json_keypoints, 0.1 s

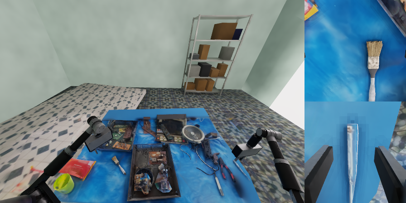R 570 -631 52, 1 0 -100, 16 -99 0, 33. L 575 354 149, 10 10 -99, 72 -69 0, 81. Base. Camera 138 1 820, 85 1 -53, 2 -100 0
{"right": {"points": [568.8, -631.2, 172.5, 565.4, -605.1, 52.5, 573.9, -657.3, 52.5]}, "left": {"points": [562.6, 342.0, 267.5, 611.0, 319.2, 148.8, 538.0, 389.2, 148.7]}, "base": [0.0, 0.0, 0.000]}

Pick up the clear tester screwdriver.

{"right": {"points": [568.4, -633.3, 163.5, 565.2, -607.6, 43.5, 573.5, -658.9, 43.5]}, "left": {"points": [562.7, 341.9, 267.3, 611.4, 318.8, 148.5, 537.7, 389.3, 148.4]}, "base": [0.0, 0.0, 0.001]}
